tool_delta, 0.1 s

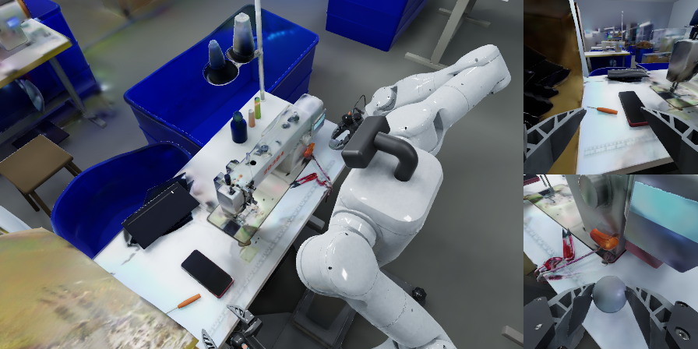R 277 1022 870, -64 77 -6, -8 1 100, 45. L -129 951 200, -67 29 68, 71 0 70, 78. Camera 1091, -1 82 58, 100 1 0

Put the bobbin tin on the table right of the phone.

R530440516511504488486 L500500500500500500501
